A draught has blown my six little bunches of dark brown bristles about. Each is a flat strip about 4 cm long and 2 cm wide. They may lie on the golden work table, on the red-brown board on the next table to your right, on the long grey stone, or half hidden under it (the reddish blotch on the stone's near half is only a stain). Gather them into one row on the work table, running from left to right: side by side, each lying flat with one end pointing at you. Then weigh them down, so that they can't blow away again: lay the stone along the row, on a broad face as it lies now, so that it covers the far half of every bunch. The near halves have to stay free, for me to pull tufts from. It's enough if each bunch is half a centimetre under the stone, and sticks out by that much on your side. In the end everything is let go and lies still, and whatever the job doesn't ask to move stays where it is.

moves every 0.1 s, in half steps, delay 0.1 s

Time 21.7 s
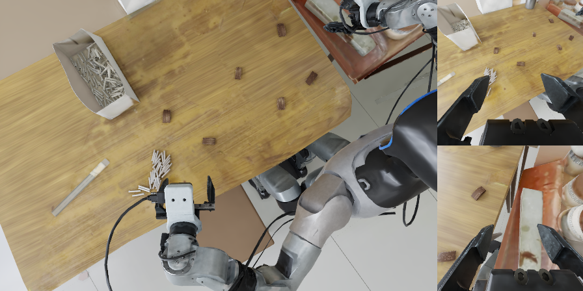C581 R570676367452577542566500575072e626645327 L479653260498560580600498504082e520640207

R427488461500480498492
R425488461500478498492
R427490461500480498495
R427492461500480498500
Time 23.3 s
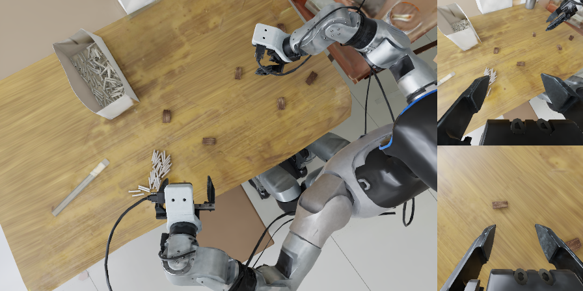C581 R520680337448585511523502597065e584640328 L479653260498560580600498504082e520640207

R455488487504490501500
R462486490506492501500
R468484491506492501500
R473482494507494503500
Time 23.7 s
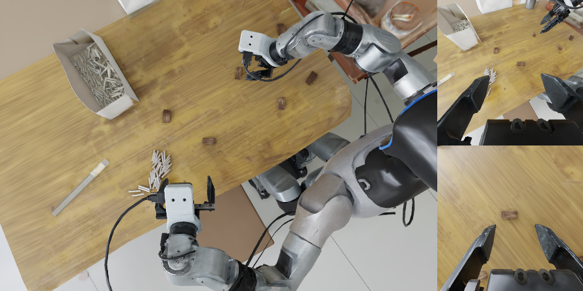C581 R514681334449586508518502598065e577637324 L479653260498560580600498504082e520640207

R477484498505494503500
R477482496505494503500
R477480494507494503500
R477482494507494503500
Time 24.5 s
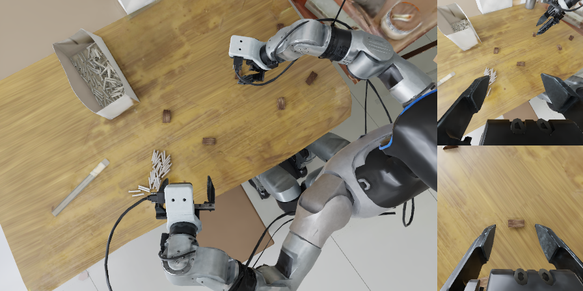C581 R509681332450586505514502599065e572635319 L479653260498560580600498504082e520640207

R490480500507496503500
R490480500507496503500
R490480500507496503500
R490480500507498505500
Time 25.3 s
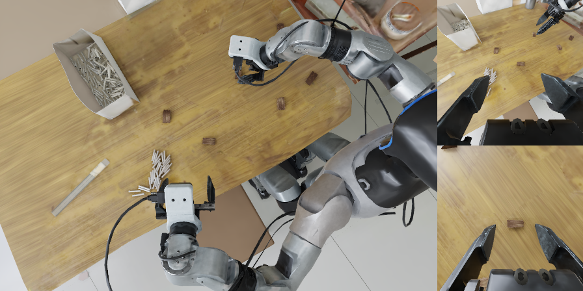C581 R509681332450586506514501599065e571635319 L479653260498560580600498504082e520640207

R492482499
R492480499505498503500
R490480500505498503500
R492482499
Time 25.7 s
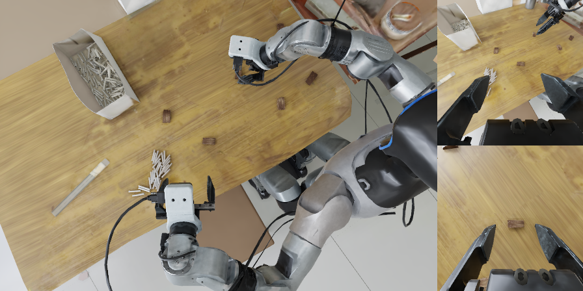C581 R509681332450586506514501599065e571635319 L479653260498560580600498504082e520640207

R492480499505498503500
R489480498505496503500
R491480497505496503500
R492480499505496503500
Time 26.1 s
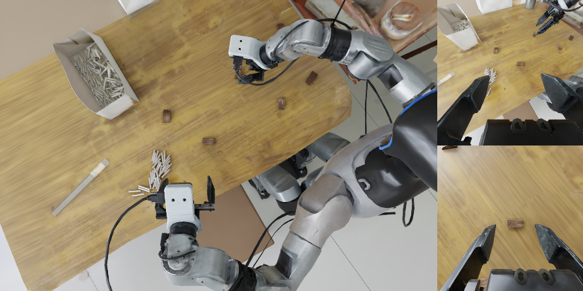C581 R509681332450586506514502599065e571635319 L479653260498560580600498504082e520640207

R490480500507496503500
R492480501507498503500
R492480501507498503500
R490480500505498503500
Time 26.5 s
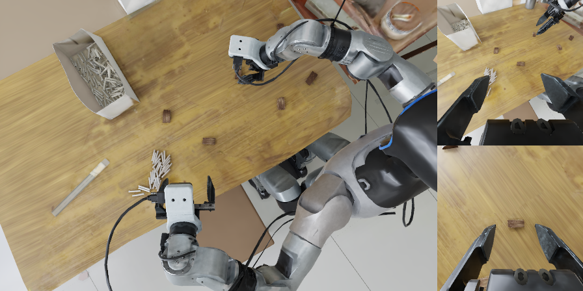C581 R509681332450586505514502599065e571635319 L479653260498560580600498504082e520640207

R492480499505498503500
R492482499505498503500
R489480498505496505500
R492480499505496503500
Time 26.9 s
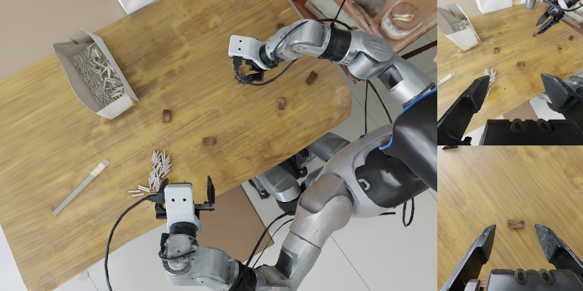C581 R509681332450586506514501599065e571635319 L479653260498560580600498504082e520640207

R491482497505496503500
R490488502505496503494
R488492504507496503494
R487496506507496503500
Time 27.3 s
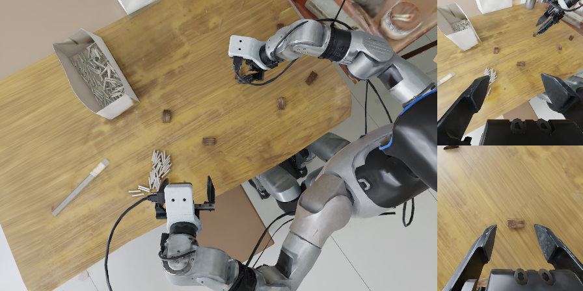C581 R509681332450586505513502599061e571635319 L479653260498560580600498504082e520640207

R488498504507494503500
R490498504505494503500
R492500503505494503500
R492500503507496503500
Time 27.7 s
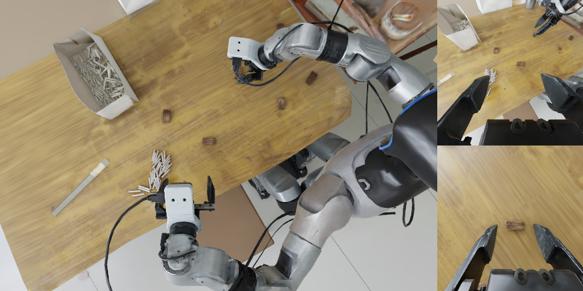C581 R508684332449586504512502599059e571636319 L479653260498560580600498504082e520640207

R492500501507496503500
R492496501507496503500
R490496502507496503500
R490496500507496503500
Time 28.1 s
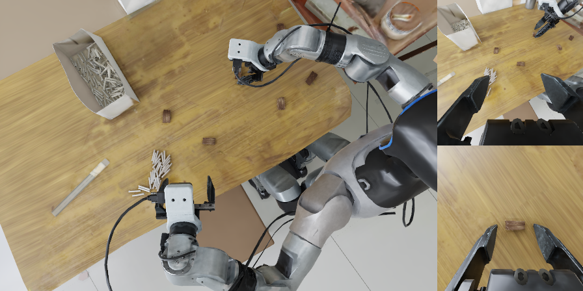C581 R509686333450586504511502599059e571638319 L479653260498560580600498504082e520640207

R490498502507496503500
R492498501505496503500
R500500500500500500500
R500500500
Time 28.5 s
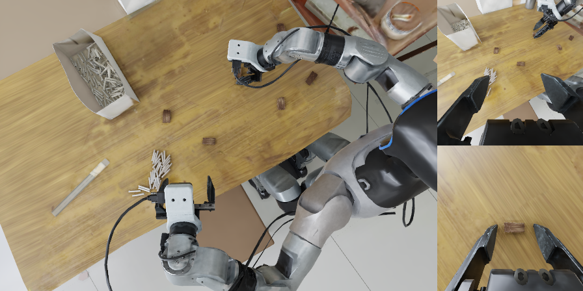C581 R508687333448585505511501599059e571638319 L479653260498560580600498504082e520640207

R502498498
R502496500
R501494496
R504494497
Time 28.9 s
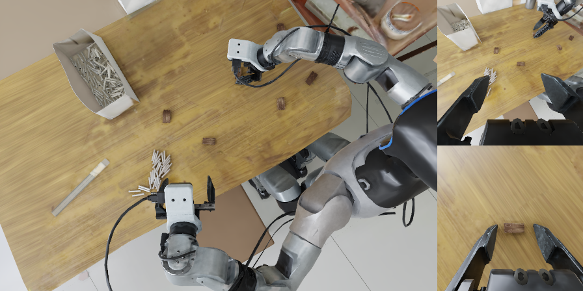C581 R508687333448585504511502599059e571638319 L479653260498560580600498504082e520640207

R502492498
R502490498
R500492498
R500492498
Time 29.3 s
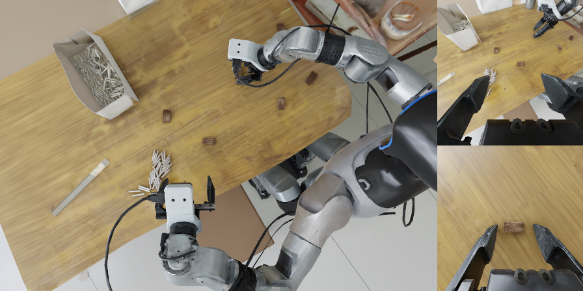C581 R508687333448586504511502599059e571638319 L479653260498560580600498504082e520640207

R500492498
R503496495506496499500
R509502494508496499500
R507500493506496499495
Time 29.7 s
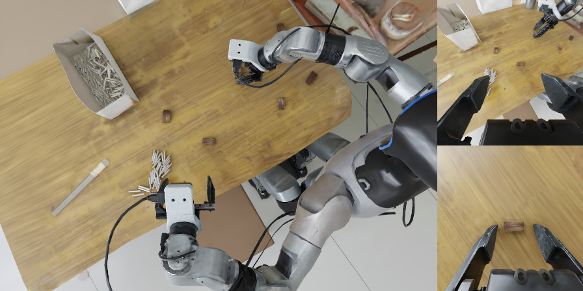C581 R508687333448585505511500599059e572639319 L479653260498560580600498504082e520640207

R505498493504498497495
R503500495501498496490
R504500497501498496490
R504498499503500495490
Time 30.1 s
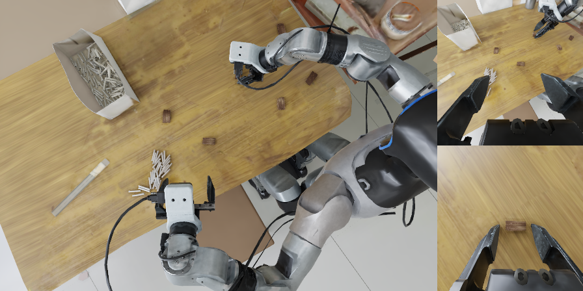C581 R508687333447585505510500600049e573639320 L479653260498560580600498504082e520640207

R504498497503498495490
R504498499501498496490
R504500499504500497490
R502498500502500498490
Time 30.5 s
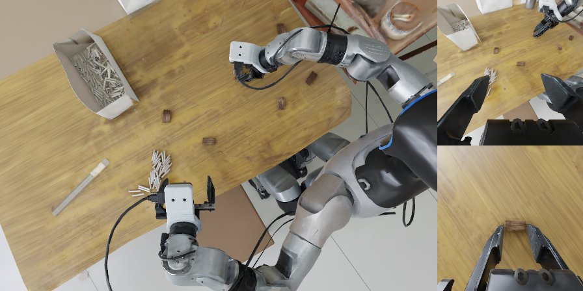C581 R509687333448585505510500600036e573639320 L479653260498560580600498504082e520640207

R502498498502500498490
R504500499501500496495
R502498500504498497495
R500484500504498497495
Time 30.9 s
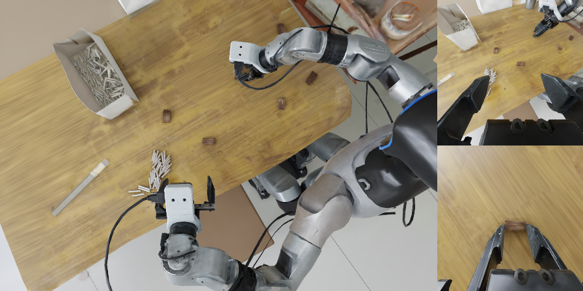C581 R509687333447585505510500600034e573639320 L479653260498560580600498504082e520640207

R496470501504498497505
R498458500
R491448497
R491458495
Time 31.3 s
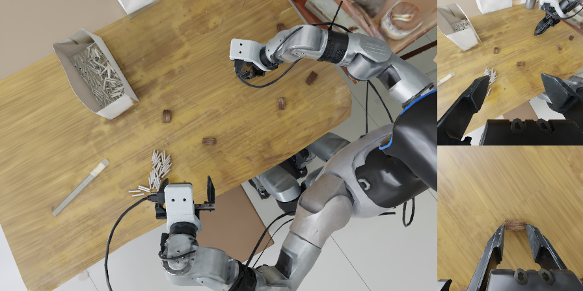C581 R510685333450587507510498599034e572637320 L479653260498560580600498504082e520640207

R491470497
R491478497
R491478497
R491480497
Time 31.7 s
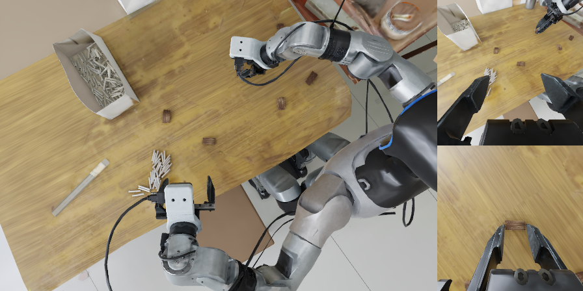C581 R510683333451587506511499599034e572636320 L479653260498560580600498504082e520640207

R491478495
R491478495
R491480495
R489480498
R489480498
R492480499
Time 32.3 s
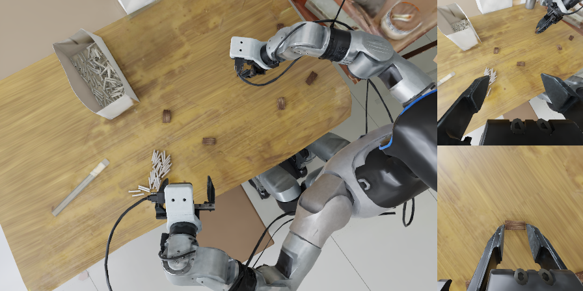C581 R510683333451587506511499599034e572636320 L479653260498560580600498504082e520640207

R489480498
R489480496
R489480498
R489480498
R489480498
R489480498
R489480498
R489480498
R489480498
R491486497
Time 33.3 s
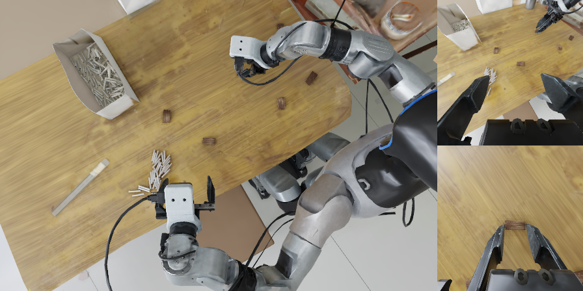C581 R509682333450586506510499599034e572635320 L479653260498560580600498504082e520640207

R495492497
R496492499
R496492499
R498494498
R498494498
R511492502500488500507
R526490510500478500500
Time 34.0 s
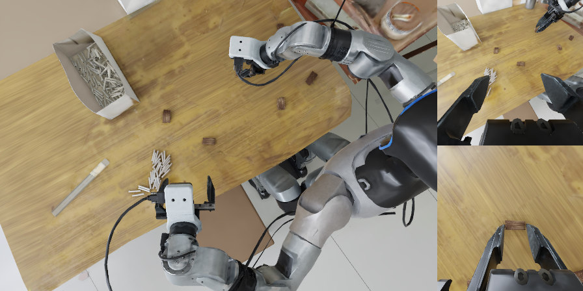C581 R509681333449586506509498600034e573635320 L479653260498560580600498504082e520640207

R539494514500466500500
R545498515502458500500
R549502513502454500500
R549504513504454499500
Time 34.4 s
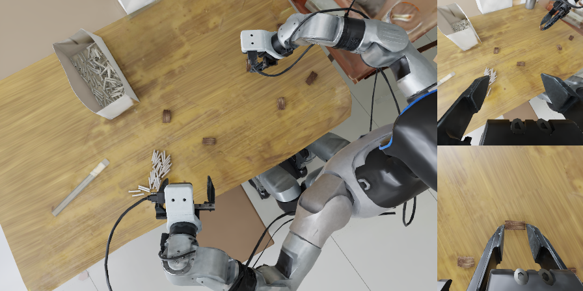C581 R517680336449586495491501600034e580634325 L479653260498560580600498504082e520640207

R546504511504454499500
R545504513502456502500
R538504512502460502500
R534504511502466502500
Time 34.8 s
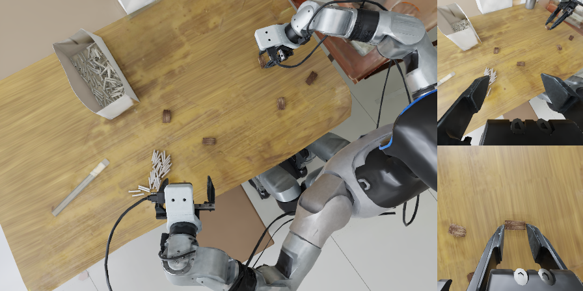C581 R526682339453586482466501594034e587633329 L479653260498560580600498504082e520640207

R517500507502478502500
R514502510502486502500
R514504510502486502500
R509502509502490502500
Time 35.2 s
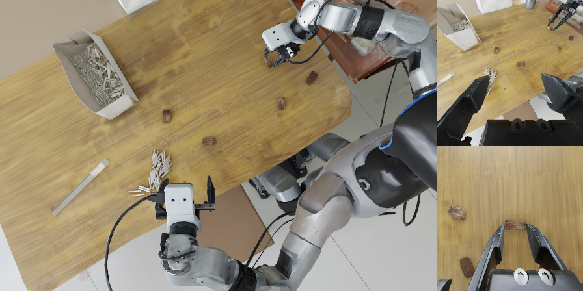C581 R530683339456586475453501588034e590634330 L479653260498560580600498504082e520640207

R503504508
R499508506
R499512504
R497506505
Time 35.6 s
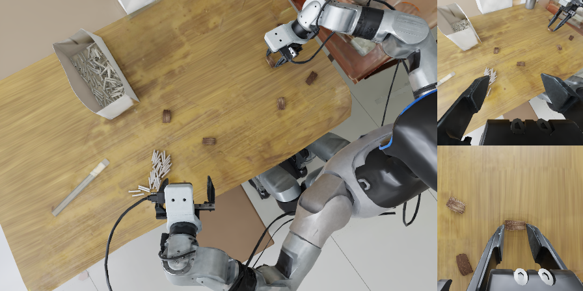C581 R531685340457586473450501586034e591636331 L479653260498560580600498504082e520640207

R496506503
R497508505
R497508505
R495502505
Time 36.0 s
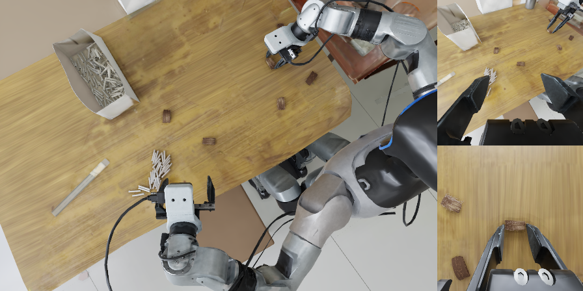C581 R531687340457586473450501586034e591637331 L479653260498560580600498504082e520640207

R497500505
R498500502500500500514
R498500502500500500514
R499500504500502500508
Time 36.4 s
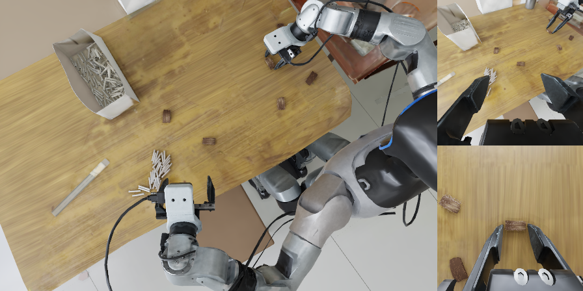C581 R531687340456586473449501586043e590637331 L479653260498560580600498504082e520640207

R499500504
hold
hold
hold
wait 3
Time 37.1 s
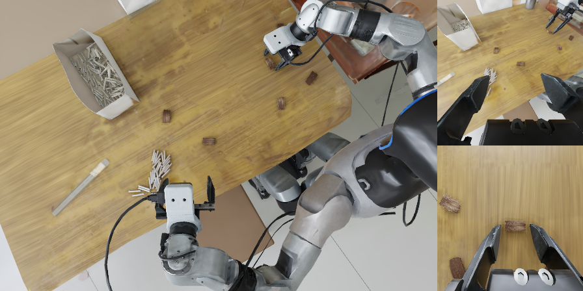C581 R531687340456586473449501586047e590637331 L479653260498560580600498504082e520640207

hold
hold
R500482500
R500468500
R522446486497488507500
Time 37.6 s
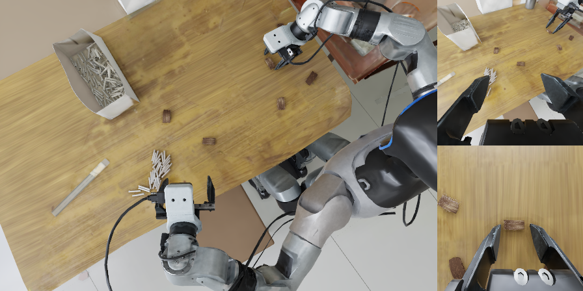C581 R531687341456586475451501587047e591637331 L479653260498560580600498504082e520640207

R542430473492476513500
R560444458487466518500
R558462444483458521500
R543478453485466519500
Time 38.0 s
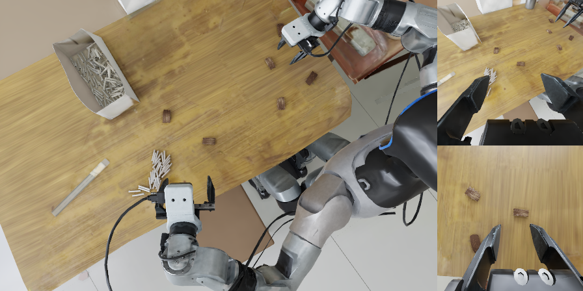C581 R540679339455583468442500582047e601633332 L479653260498560580600498504082e520640207

R540482459487468518500
R542486461487470518500
R541486465486472516500
R531486469488474514500
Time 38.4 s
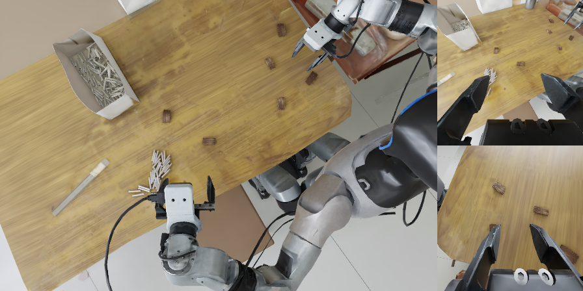C581 R550678334455577454430502571047e610635332 L479653260498560580600498504082e520640207

R526488474490478512500
R523492480492484511500
R520492483494486511500
R510490484493490509500
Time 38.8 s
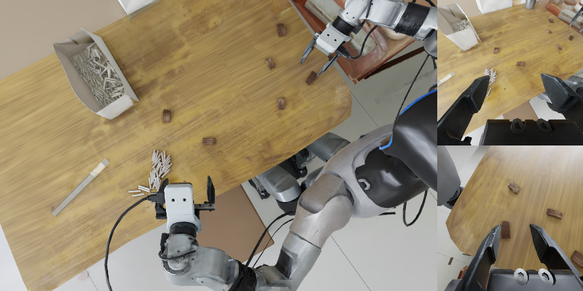C581 R555678331457572446423502563047e614637332 L479653260498560580600498504082e520640207

R508492487495492507500
R508494489495492507500
R510496488495492507500
R509498491495492507500
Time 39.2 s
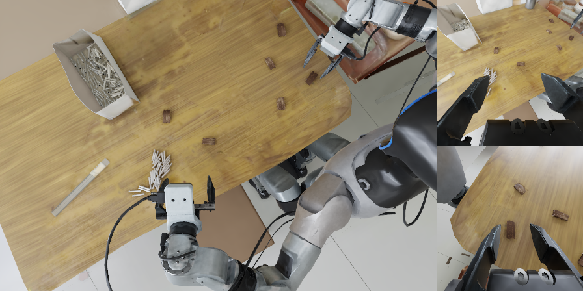C581 R557679329458570442420502560047e615638332 L479653260498560580600498504082e520640207

R507496493495494507500
R503494493497496505500
R499492494497496505500
R499490494
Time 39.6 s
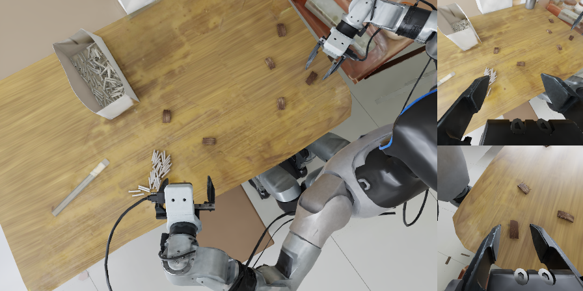C581 R559680328459569440419502558047e616639331 L479653260498560580600498504082e520640207

R499490496
R499490496
R497492496
R497492496
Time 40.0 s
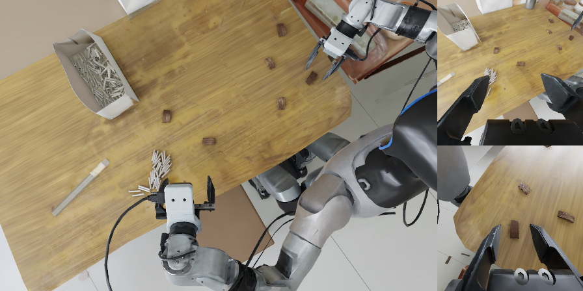C581 R559680328459569440418502558047e616639331 L479653260498560580600498504082e520640207

R497492496
R497490494
R497490494
R497492494
R499494496
R499494496
R499492496
R497492496
R497492496
R497492496
R497492496
R497494496
R497494496
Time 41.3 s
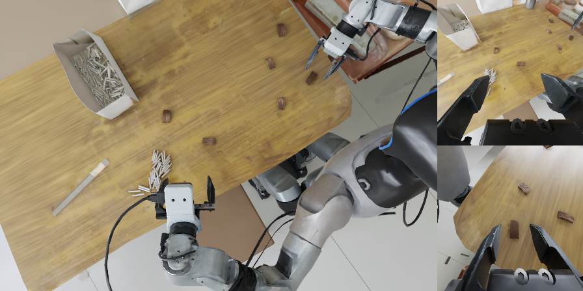C581 R559680328459568440418502558047e616639331 L479653260498560580600498504082e520640207

R499494496
R499494496
R500494498
R500496498
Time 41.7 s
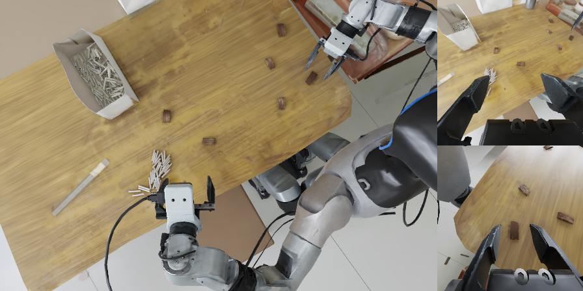C581 R559679328459568439418501557047e616639331 L479653260498560580600498504082e520640207

R500496500
R498506500498504502495
R498518500498508502495
R496530501500510502495
R498534500500508502500
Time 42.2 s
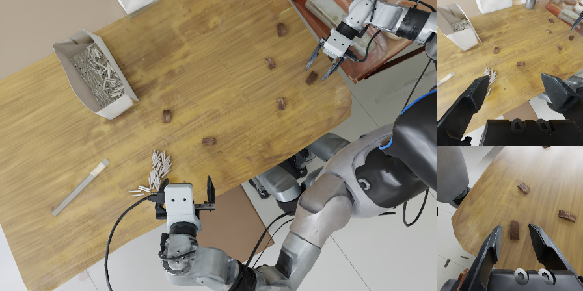C581 R559681328457567440420502560042e617640331 L479653260498560580600498504082e520640207

R506538501
R510538500
R508524501
R504510499
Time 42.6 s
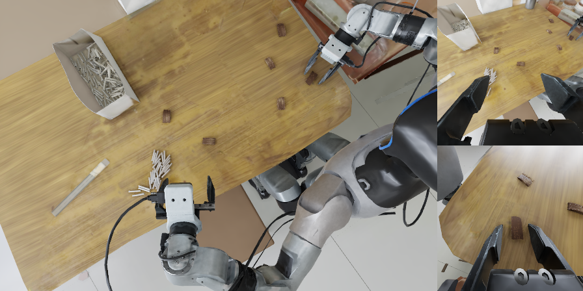C581 R559687328454566441421501562041e617643331 L479653260498560580600498504082e520640207

R504508499500500498495
R504508499500500498495
R504508497500500498490
R504508497500500498490
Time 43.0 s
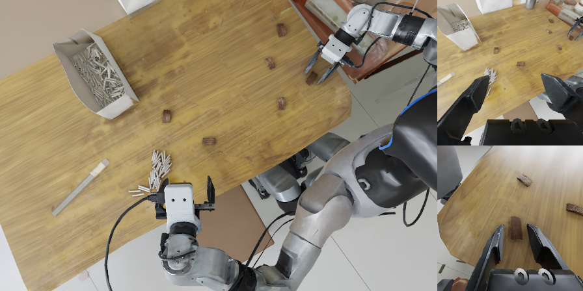C581 R559687328454566441421500562035e617643331 L479653260498560580600498504082e520640207

R504508499499500496490
R504508499499500496490
R504508499499502496490
R504508499499500496490
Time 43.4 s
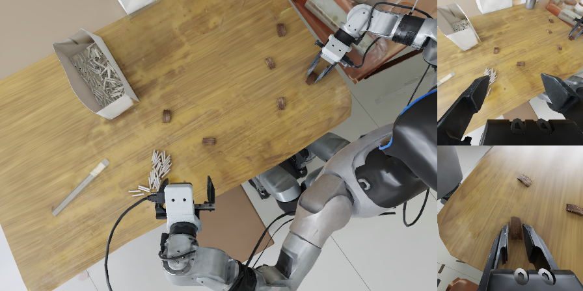C581 R559687328454566441421500562020e617643331 L479653260498560580600498504082e520640207

R506508499499500496491
R506508499499500496492
R506508497500500498495
R506508497499500496495
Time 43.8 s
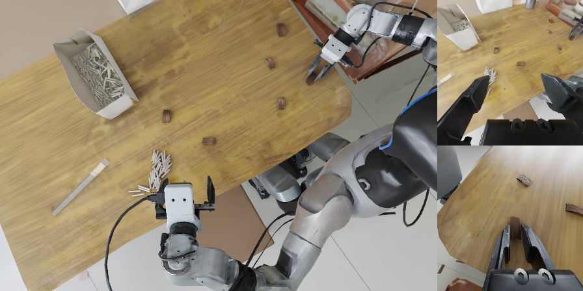C581 R559687328453566441421500562017e617643331 L479653260498560580600498504082e520640207

R504490497499500496505
R500472498
R500460498
R497456496
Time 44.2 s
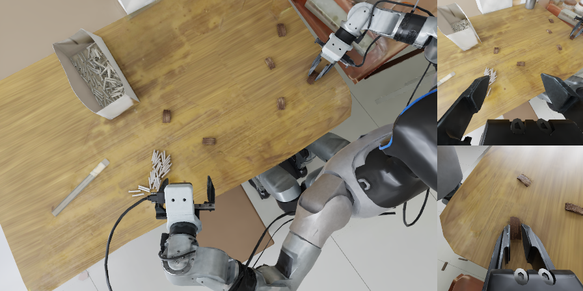C581 R559685328455568442421501562017e617641331 L479653260498560580600498504082e520640207

R497470496
R497484496
R500492498
R500494498
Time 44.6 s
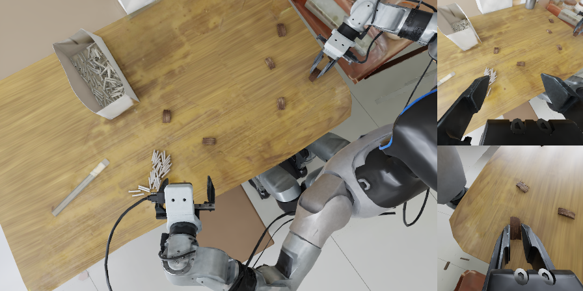C581 R559681328455568442422502562017e618639331 L479653260498560580600498504082e520640207

R498494500
R498494500
R498494500
R498494498
R498494498
R498494498
R498494500
R498494500
R498494500
R498494498
R498494498
R498496498
R498496500
R500496500
R500496500
R498496500
R498496500
R500496500
R498496498
R498496498
R500496500
R492486503500512502507
R487478506498524502500
R481478509499536504500
R479484507497542505500
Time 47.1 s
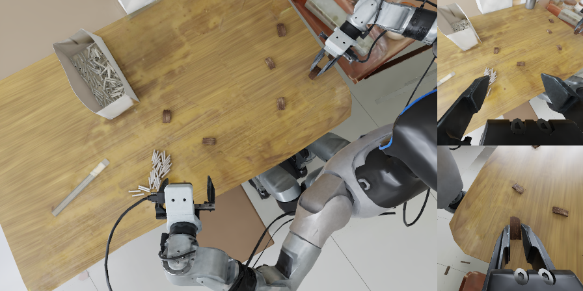C581 R558679329450567446427501569017e620637330 L479653260498560580600498504082e520640207

R479488509497544505500
R479494507496546503500
R479496509496546503500
R479496509496544503500
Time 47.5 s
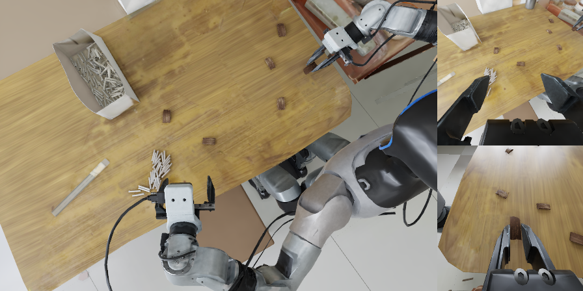C581 R554677332435566462449500586017e624635329 L479653260498560580600498504082e520640207

R482498511496544503500
R482498511498546502500
R483500511498546502500
R483500509498546502500
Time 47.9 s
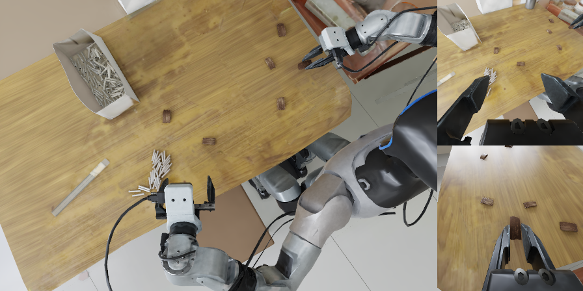C581 R550677334426564481475499597017e626634327 L479653260498560580600498504082e520640207

R483502511499546504500
R483502511499546504500e500520502
R483502511499544504500e495524505
R482498511499544504500
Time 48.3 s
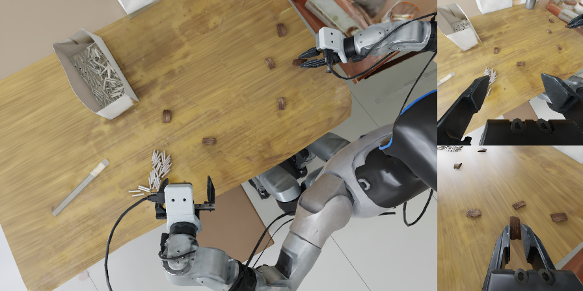C581 R547677336422563503503499600017e626635327 L479653260498560580600498504082e520640207

R482496515501544504500
R484502513500546502500
R486504512500546502500
R486504512501546504500
